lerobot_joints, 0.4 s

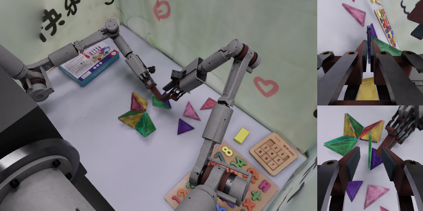R joints 147 -94 -108 -57 53 116 -89, 465 -21 126, -31 49 -82, 84 55 1, 37. L joints -105 -94 106 -83 -66 86 17, 477 21 49, -12 -91 -40, -52 -28 80, 5. Camera 55 -378 892, 39 37 -84, 68 -73 -1
{"right_j1.pos": 146.7, "right_j2.pos": -93.6, "right_j3.pos": -108.0, "right_j4.pos": -56.7, "right_j5.pos": 52.7, "right_j6.pos": 115.8, "right_j7.pos": -88.6, "right_grip.pos": 47, "left_j1.pos": -105.1, "left_j2.pos": -94.0, "left_j3.pos": 106.0, "left_j4.pos": -83.1, "left_j5.pos": -66.1, "left_j6.pos": 85.5, "left_j7.pos": 17.3, "left_grip.pos": 6}

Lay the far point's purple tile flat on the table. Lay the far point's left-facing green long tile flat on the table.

{"right_j1.pos": 146.7, "right_j2.pos": -93.9, "right_j3.pos": -108.4, "right_j4.pos": -56.5, "right_j5.pos": 52.3, "right_j6.pos": 115.6, "right_j7.pos": -88.4, "right_grip.pos": 29, "left_j1.pos": -105.1, "left_j2.pos": -94.0, "left_j3.pos": 106.0, "left_j4.pos": -83.1, "left_j5.pos": -66.1, "left_j6.pos": 85.5, "left_j7.pos": 17.3, "left_grip.pos": 0}
